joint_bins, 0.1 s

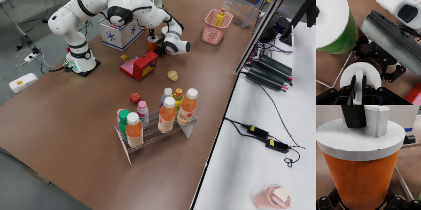R joints 11 58 24 -90 18 99 -144, 328 -126 15, -83 16 -54, 19 98 -1, 78. L joints -59 45 -16 -76 28 114 -111, 327 -121 140, 21 14 -97, 50 -86 -2, 13. Camera 867 -1152 877, -24 54 -81, 88 47 5

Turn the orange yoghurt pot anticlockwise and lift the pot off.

128 128 128 128 128 128 128 112 128 128 128 128 128 128 128 0
